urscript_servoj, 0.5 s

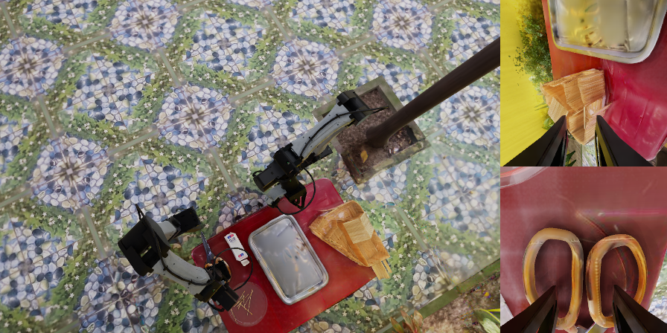R joints 19 92 48 -46 0 21, 231 -230 25, -2 0 -100, -3 -100 0, 49. L joints -81 66 44 -62 -49 11, 155 151 158, 76 5 -65, -65 0 -76, 27. Camera 141 -37 1116, -19 10 -98, 47 88 0
servoj([0.3320, 1.6138, 0.8321, -0.8029, -0.0083, 0.3585]) # right
rq_move(127) # right
servoj([-1.4106, 1.1443, 0.7733, -1.0864, -0.8631, 0.1845]) # left
rq_move(184) # left

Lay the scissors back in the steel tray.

rq_move(163) # right
servoj([-1.4105, 1.1443, 0.7729, -1.0864, -0.8586, 0.1846]) # left
rq_move(181) # left
